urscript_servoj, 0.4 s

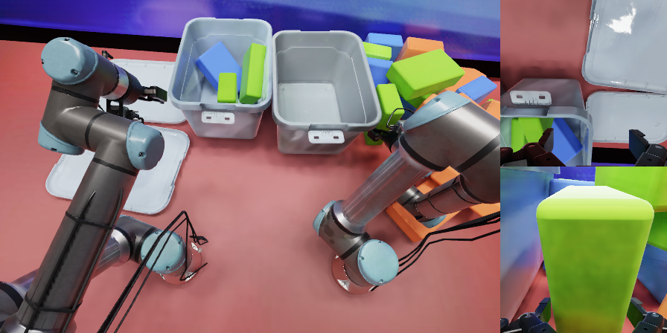R joints 41 -65 142 -216 -48 -214, 552 -460 113, 87 2 -48, 5 -100 6, 88. L joints 72 -127 111 -103 -82 -15, 371 365 428, 51 -1 -86, 1 100 -1, 88. Camera -134 49 999, 47 2 -88, 5 -100 0
servoj([0.7189, -1.1395, 2.4861, -3.7740, -0.8370, -3.7295]) # right
rq_move(0) # right
servoj([1.2596, -2.2248, 1.9425, -1.8052, -1.4292, -0.2651]) # left
rq_move(0) # left

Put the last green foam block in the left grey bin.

servoj([0.7358, -1.1163, 2.4678, -3.7921, -0.8541, -3.7097]) # right
rq_move(155) # right
